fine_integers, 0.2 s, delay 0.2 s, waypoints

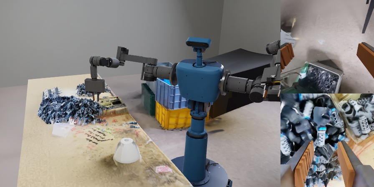R 398 -632 113, -4 -2 -100, -35 94 0, 25. L 371 488 361, 67 0 -74, -38 -86 -35, 68. Base. Camera 1742 607 815, -79 -51 -34, -54 84 0
39842,-63170,11334,5427,-30465,201,2525,37107,48774,36138,-26646,7379,-10249,6800,0,0,0

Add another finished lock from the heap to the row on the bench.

39168,-64198,11240,4568,-30589,138,2434,37119,48771,36108,-26647,7388,-10243,6800,-2,-1,-8
